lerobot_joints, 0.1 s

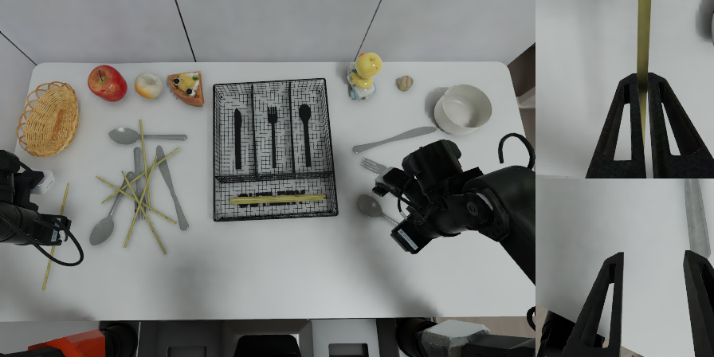R joints 19 96 -78 71 0 -21, 220 -266 97, 0 0 -100, 63 -78 0, 26. L joints 13 94 -72 64 6 17, 225 403 76, 1 10 -99, -8 -99 -10, 4. Camera 147 1 699, 27 -1 -96, -2 -100 1
{"right_j1.pos": 18.6, "right_j2.pos": 95.6, "right_j3.pos": -78.3, "right_j4.pos": 70.6, "right_j5.pos": -0.5, "right_j6.pos": -20.6, "right_grip.pos": 28, "left_j1.pos": 12.7, "left_j2.pos": 94.4, "left_j3.pos": -72.1, "left_j4.pos": 63.7, "left_j5.pos": 5.8, "left_j6.pos": 17.0, "left_grip.pos": 4}

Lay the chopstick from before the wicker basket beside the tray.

{"right_j1.pos": 18.6, "right_j2.pos": 95.6, "right_j3.pos": -78.3, "right_j4.pos": 70.6, "right_j5.pos": -0.5, "right_j6.pos": -20.6, "right_grip.pos": 28, "left_j1.pos": 1.1, "left_j2.pos": 90.6, "left_j3.pos": -67.5, "left_j4.pos": 62.3, "left_j5.pos": 8.8, "left_j6.pos": 15.2, "left_grip.pos": 0}
